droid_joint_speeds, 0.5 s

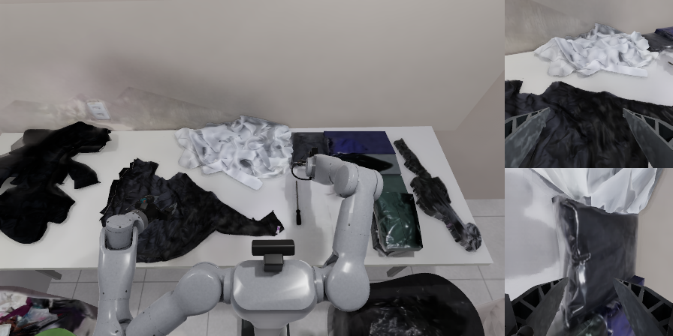R joints -152 77 102 -81 80 14 -4, 629 -224 81, 68 -8 -73, 73 -8 68, 49. L joints 151 -37 -160 -120 -57 41 -38, 353 395 206, 76 -32 -57, -38 -92 1, 83. Camera -200 39 1247, 56 1 -83, -1 -100 -2

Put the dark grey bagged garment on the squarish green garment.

[-0.19, 0.09, -0.07, 0.12, 0.10, -0.09, -0.11, 0.39, 0.00, 0.00, 0.00, 0.00, 0.00, 0.00, 0.00, 0.00]
